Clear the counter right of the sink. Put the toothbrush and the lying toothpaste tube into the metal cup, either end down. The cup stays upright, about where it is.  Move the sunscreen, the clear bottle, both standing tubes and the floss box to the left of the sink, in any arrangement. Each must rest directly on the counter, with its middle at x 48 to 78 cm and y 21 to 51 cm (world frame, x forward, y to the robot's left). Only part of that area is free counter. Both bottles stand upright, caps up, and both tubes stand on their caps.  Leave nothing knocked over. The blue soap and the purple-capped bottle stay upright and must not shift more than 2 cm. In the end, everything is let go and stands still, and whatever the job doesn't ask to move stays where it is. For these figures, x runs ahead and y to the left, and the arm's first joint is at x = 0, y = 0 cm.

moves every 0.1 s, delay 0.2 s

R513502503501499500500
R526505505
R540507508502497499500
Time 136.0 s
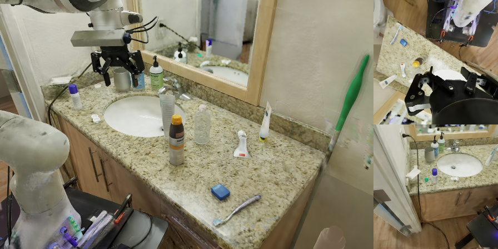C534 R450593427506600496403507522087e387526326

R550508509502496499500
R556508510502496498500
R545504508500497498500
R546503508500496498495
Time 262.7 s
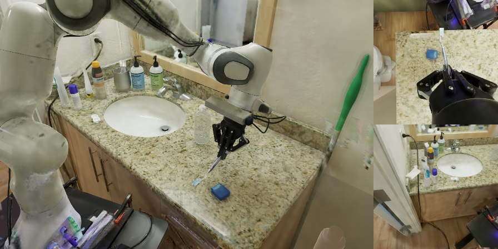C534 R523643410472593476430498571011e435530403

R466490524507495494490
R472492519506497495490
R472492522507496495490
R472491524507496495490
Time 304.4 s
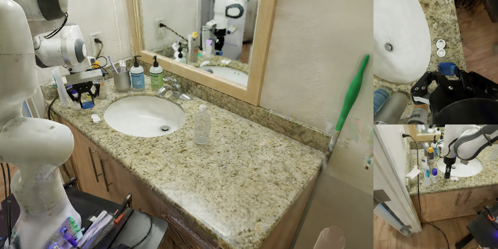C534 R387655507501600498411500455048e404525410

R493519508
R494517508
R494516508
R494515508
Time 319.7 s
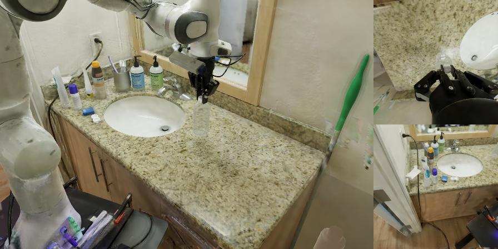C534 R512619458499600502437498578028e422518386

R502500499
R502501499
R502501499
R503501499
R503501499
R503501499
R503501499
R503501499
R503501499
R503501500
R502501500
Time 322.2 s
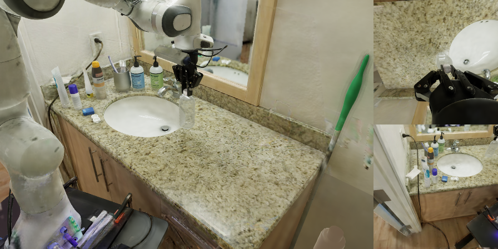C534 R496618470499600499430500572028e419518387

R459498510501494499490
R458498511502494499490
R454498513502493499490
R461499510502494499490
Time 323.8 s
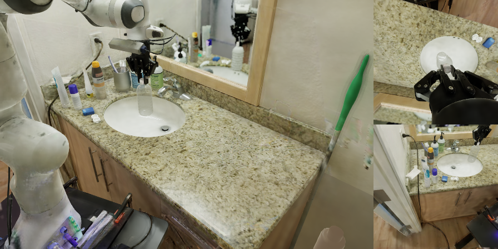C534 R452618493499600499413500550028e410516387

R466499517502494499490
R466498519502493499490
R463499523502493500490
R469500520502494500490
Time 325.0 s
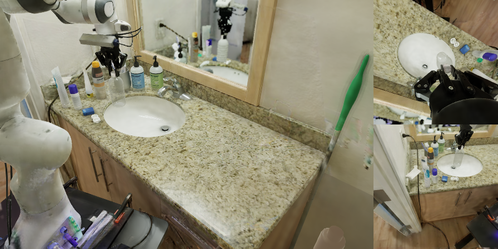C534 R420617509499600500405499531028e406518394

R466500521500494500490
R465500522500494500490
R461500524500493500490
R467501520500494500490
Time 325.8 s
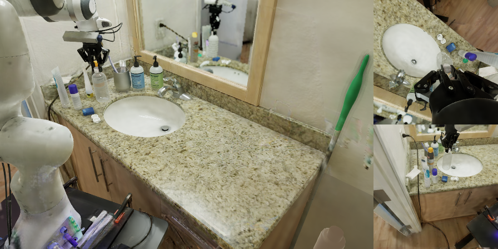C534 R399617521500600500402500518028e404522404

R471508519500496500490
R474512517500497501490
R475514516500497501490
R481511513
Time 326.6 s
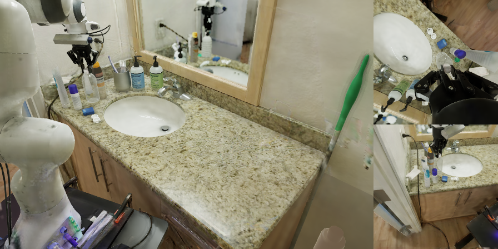C534 R387622528500600499401500511028e403527413

R495512506
R494511505
R495510504
R495510503
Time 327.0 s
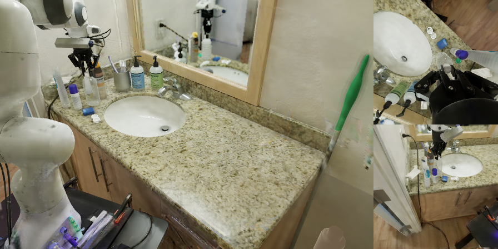C534 R387626529500600498401500511028e403528415

R495510503
R495507502
R495505501
R496503501
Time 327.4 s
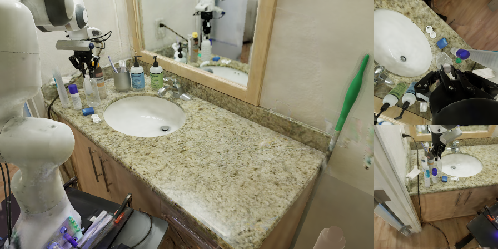C534 R386629529499600498401500511028e403529416

R496503501
R496503501
R496503501
R496503501
R496503499
R497503498
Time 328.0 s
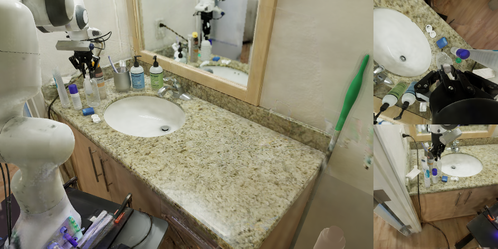C534 R386629530499600499401499511028e403529416

R498503497
R499503496
R499503496
R499503496
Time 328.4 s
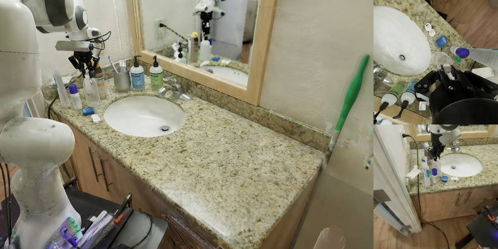C534 R386629531499600501401499511028e403529416

R499503496
R499503496
R499503495
R499503496
R499503496
R499503496
R499503496
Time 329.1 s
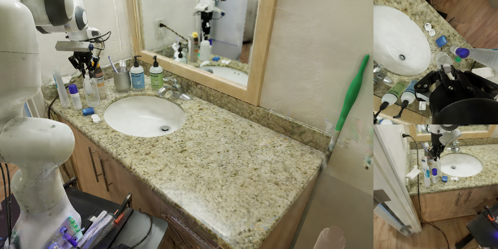C534 R386629531499600501401499511028e403529416

R499503496499500500526
R499503496499500500526
R499503496499500500526
R499501498499500500517
R500497500500500500508
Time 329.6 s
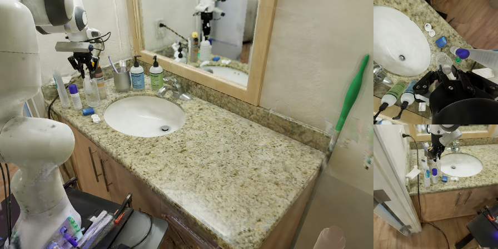C534 R385630530499600500401499511041e403529416

R501496501
R501496501
R501496501
R501496501
R501496501
R501496501
R501496501
R501488501
R501481501
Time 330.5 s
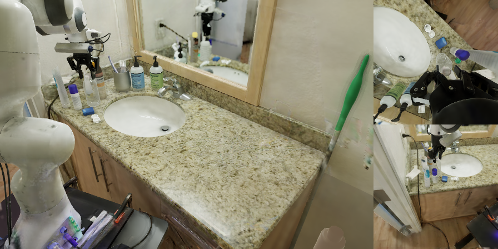C534 R385630529499600500401499511054e403529415

R501472500
R501466498
R500460497
R499457497
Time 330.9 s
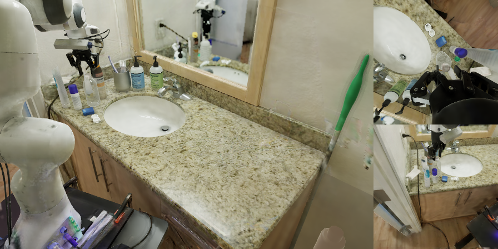C534 R386624530500600502401500511054e403528414

R498460497
R497464497497499502500
R496473497497499502500
R496480497497499502500
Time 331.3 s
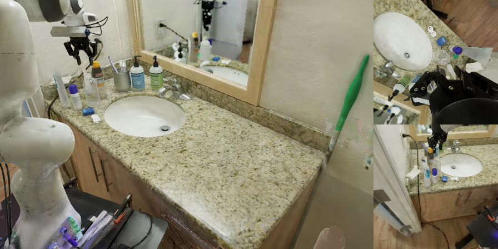C534 R386613530501600503401501512054e402526411

R495489498497499503500
R495495498497499503500
R495499498497499503500
R495500497497499503500
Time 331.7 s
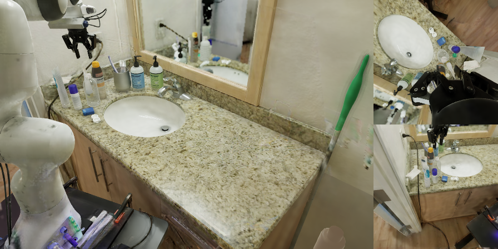C534 R387606530502600503401501512054e402525410

R495500497497499503500
R495500499498499503500
R495500499498499503500
R495501499498499503500
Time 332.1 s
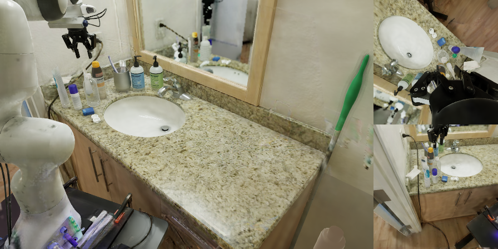C534 R387606530502600502401502512054e402525410

R495501499498499503500
R495501499498499503500
R495501499498499503500
R495501499498499503500
R496500500498498502500
R497500502
R499501503
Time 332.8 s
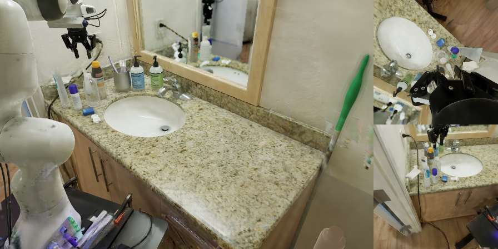C534 R386606529500600501401500512054e402525410

R499502503
R499503503
R499502503
R499502503
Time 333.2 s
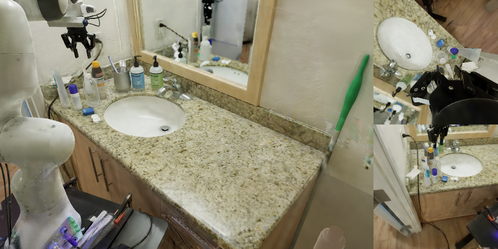C534 R386606529500600500401500511054e402526411

R499502502
R499502502
R499502502
R499502502
R499502502
R499502502
R499501502
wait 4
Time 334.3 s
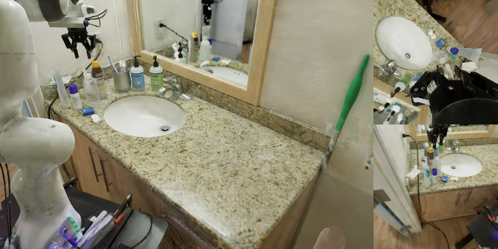C534 R386606530499600500401499511054e402526411

hold
hold
hold
hold
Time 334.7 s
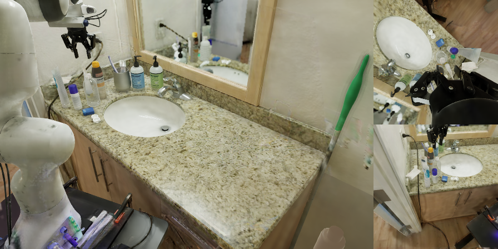C534 R385606530499600500401499510054e402526411

hold
hold
hold
hold
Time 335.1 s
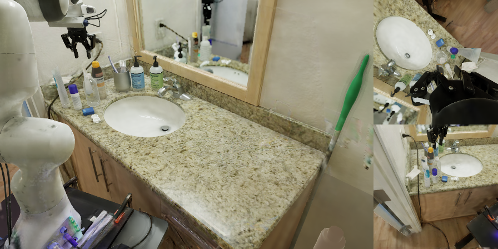C534 R385606530499600500401499510054e402526411

hold
hold
hold
hold
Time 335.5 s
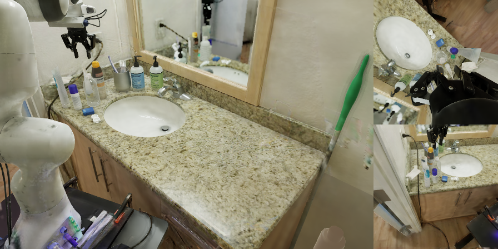C534 R385606530499600500401499510054e402526411

done
